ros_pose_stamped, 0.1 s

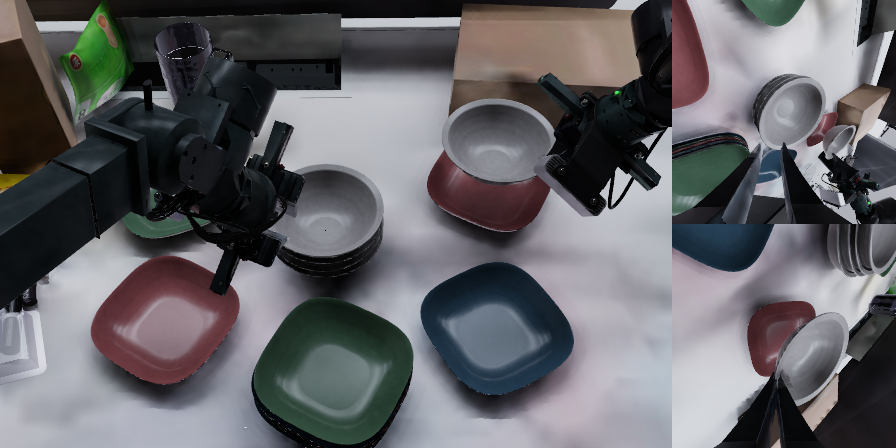R 543 -252 103, 28 44 -86, 45 72 52, 3. L 439 50 131, 38 -31 -87, 78 -40 48, 23. Camera 7 0 708, 60 0 -80, -3 -100 -2
right_pose: {position: {x: 0.5432, y: -0.2520, z: 0.1032}, orientation: {x: 0.267, y: 0.925, z: 0.258, w: 0.076}}
right_gripper: {position: 0.0028}
left_pose: {position: {x: 0.4393, y: 0.0496, z: 0.1312}, orientation: {x: 0.833, y: 0.493, z: 0.085, w: 0.238}}
left_gripper: {position: 0.0231}

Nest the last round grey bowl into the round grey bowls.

right_pose: {position: {x: 0.5429, y: -0.2512, z: 0.1048}, orientation: {x: 0.268, y: 0.925, z: 0.260, w: 0.075}}
right_gripper: {position: 0.0000}
left_gripper: {position: 0.0245}
